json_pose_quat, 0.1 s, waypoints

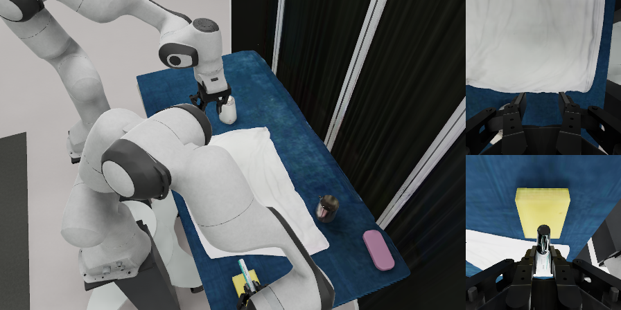R 309 -522 87, -1 71 -70, -100 -1 0, 16. L 384 42 212, -1 0 -100, -100 0 1, 43. Camera 160 -769 1055, 21 57 -79, 94 -35 0
{"right": {"position": [0.309, -0.522, 0.087], "rotation": [0.271, -0.655, 0.650, 0.274], "gripper": 0.016}, "left": {"position": [0.384, 0.042, 0.212], "rotation": [0.002, 0.708, -0.707, -0.002], "gripper": 0.043}}

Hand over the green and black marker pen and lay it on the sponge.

{"right": {"position": [0.311, -0.525, 0.083], "rotation": [0.269, -0.656, 0.650, 0.274], "gripper": 0.000}, "left": {"position": [0.385, 0.042, 0.212], "rotation": [0.001, 0.706, -0.708, -0.002], "gripper": 0.042}}
